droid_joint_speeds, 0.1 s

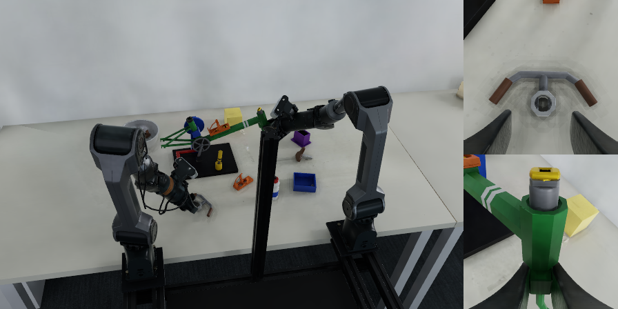R joints 7 101 -47 -73 -33 33, 406 -134 137, 61 58 -54, 77 -60 22, 16. L joints -17 82 -12 83 -24 -44, 186 151 56, 30 -49 -82, -86 -50 -2, 46. Camera -688 184 1000, 74 -13 -66, -16 -99 2

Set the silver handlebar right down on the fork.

[0.00, 0.00, 0.00, 0.00, 0.00, 0.00, 1.00, -0.02, 0.00, -0.01, -0.01, 0.01, 0.00, 0.52]
